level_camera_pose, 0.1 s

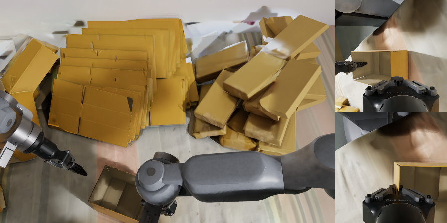R -27 948 174, -4 100 -2, -94 -3 34, 3. L -233 862 259, 54 81 -22, -76 58 30, 0. Camera 995, 0 88 47, 100 0 0
R493737294496600498406497534003 L442715315554581478424558530000

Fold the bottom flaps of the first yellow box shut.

R493737294496600498406497534000
